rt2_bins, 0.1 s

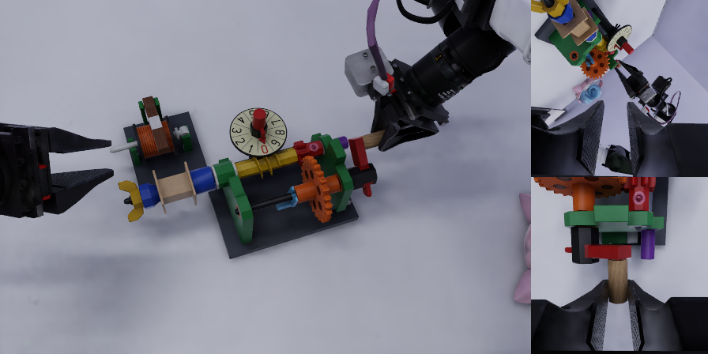R 381 -176 113, -20 61 -77, 95 32 1, 18. L 274 156 230, 59 -49 -64, 75 3 66, 23. Camera 3 12 706, 47 -5 -88, -1 -100 5

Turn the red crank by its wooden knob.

0 122 126 132 128 129 127 255 128 128 128 128 128 128 187
